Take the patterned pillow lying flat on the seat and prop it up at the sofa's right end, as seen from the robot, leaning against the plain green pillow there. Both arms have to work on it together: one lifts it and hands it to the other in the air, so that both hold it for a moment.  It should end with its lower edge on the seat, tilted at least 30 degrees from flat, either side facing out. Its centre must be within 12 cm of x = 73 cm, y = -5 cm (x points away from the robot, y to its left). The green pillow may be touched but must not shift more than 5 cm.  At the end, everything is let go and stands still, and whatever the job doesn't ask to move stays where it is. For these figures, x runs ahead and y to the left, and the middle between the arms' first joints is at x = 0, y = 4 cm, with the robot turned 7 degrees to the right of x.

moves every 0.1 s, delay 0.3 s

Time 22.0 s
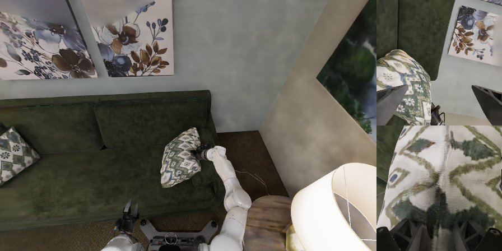C549 R510794432445571544579562498026e564728323 L423784344512497599479402500086e426740207

R505498503500501499540 L498510497497500501500
R505499503500501499540 L497510497497499501500
R506505501500501499535 L497510496497499501500
R506506500499501498520 L497510496497500501500
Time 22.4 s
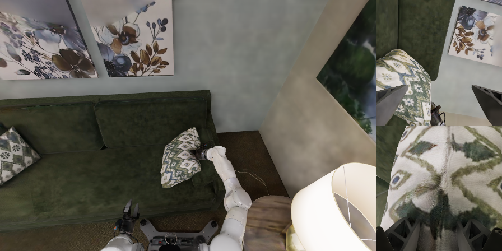C549 R510792432445570544578562499053e564728323 L423784344512497599479402500086e426740207

R509507500499501498509 L498510497497500501500
R508506499 L497511497497500501500
R509507500 L497511497497499501500
R509507500499501497500 L497511497497499501500
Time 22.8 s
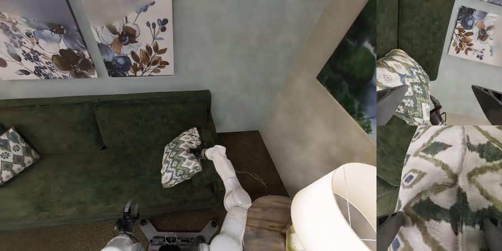C549 R509792433444570545577563499086e564727324 L423784344512497599479402500086e426740207

R516499494499501497500 L497510497497499501500
R520490489 L498510497497500501500
R529480484 L498510496497500501500
R530474480 L498510496497500501500
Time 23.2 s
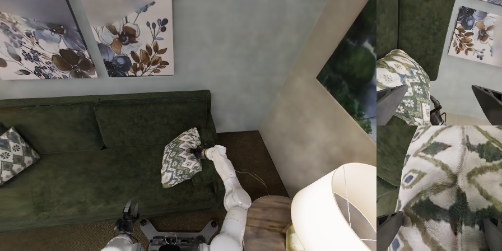C549 R510791432444570544578563499086e567727322 L422784344511497599479402500086e426740207

R533471479e537484479 L498510497497500501500
R531471479e534480480 L497511497497500501500
R529478483500501497500 L497511497497500501500
R522483486 L497510497497499501500
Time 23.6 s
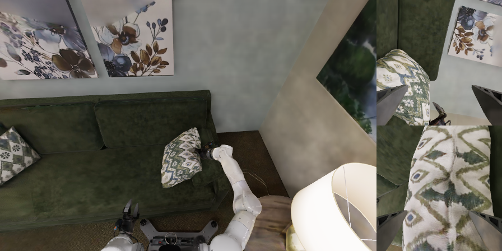C549 R519779424443569544577564499086e577725316 L423784344512497599479402500086e426740207

R515494492 L497510497497499501500
R511501498 L497510496497499501500
R507505499 L498511496497500501500
R507505500 L498511496497500501500
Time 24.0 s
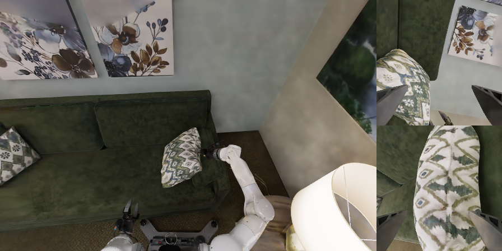C549 R527770419444570545578563499086e586720310 L422784344512497599479402499086e426740207

R508506500 L498511497496500501500
R509506500 L498511497496500501500
R509505501 L497510496497500501500
R509506501 L497511496497499501500
